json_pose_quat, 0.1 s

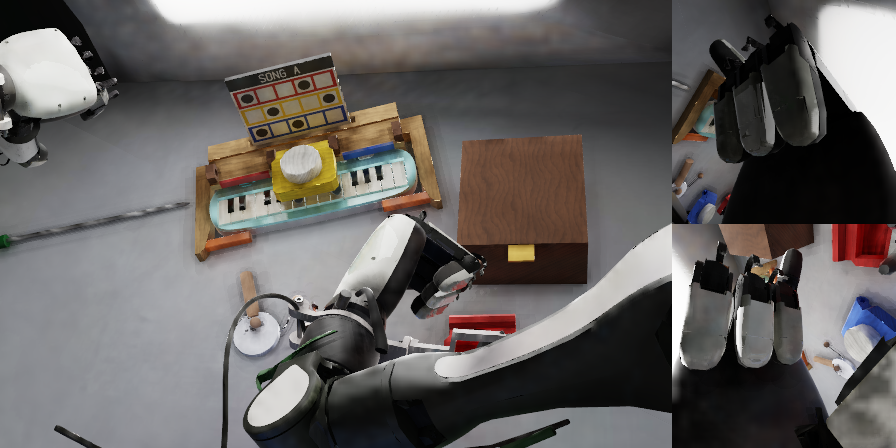R 355 -113 86, 8 -18 -98, -97 -24 -3, 88, tips 33 132 72, 39 15 80, 22 76 5, 36 77 -8, 48 76 -26. L 554 366 132, 0 0 -100, 84 -54 0, 53, tips 36 -106 67, 36 -27 70, 23 -70 6, 37 -68 -8, 51 -65 -21. Camera 6 -211 719, 56 29 -77, 20 -96 -22
{"right": {"position": [0.355, -0.113, 0.086], "rotation": [0.049, 0.784, -0.613, 0.087], "gripper": 0.088, "thumb": [0.033, 0.132, 0.072], "index": [0.039, 0.015, 0.080], "middle": [0.022, 0.076, 0.005], "ring": [0.036, 0.077, -0.008], "little": [0.048, 0.076, -0.026]}, "left": {"position": [0.554, 0.366, 0.132], "rotation": [0.001, -0.877, -0.481, 0.001], "gripper": 0.053, "thumb": [0.036, -0.106, 0.067], "index": [0.036, -0.027, 0.070], "middle": [0.023, -0.070, 0.006], "ring": [0.037, -0.068, -0.008], "little": [0.051, -0.065, -0.021]}}

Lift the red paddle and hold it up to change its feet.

{"right": {"position": [0.360, -0.123, 0.082], "rotation": [0.030, 0.765, -0.642, 0.051], "gripper": 0.094, "thumb": [0.033, 0.131, 0.072]}, "left": {"gripper": 0.060, "thumb": [0.036, -0.105, 0.067], "index": [0.036, -0.028, 0.070]}}
